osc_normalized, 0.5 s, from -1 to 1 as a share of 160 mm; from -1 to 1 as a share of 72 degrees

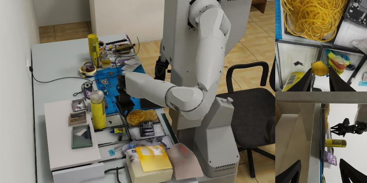R 122 -185 -2, 43 90 0, 0 0 100, 59. L 415 185 84, 6 0 -100, -22 98 -1, 25. Camera 680 1550 1299, -19 -77 -61, -97 24 0

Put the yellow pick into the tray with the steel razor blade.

[0.000, 0.000, 0.000, 0.000, 0.000, 0.000, -0.32, 0.340, 0.683, -0.131, 0.003, -0.010, 0.026, 0.59]
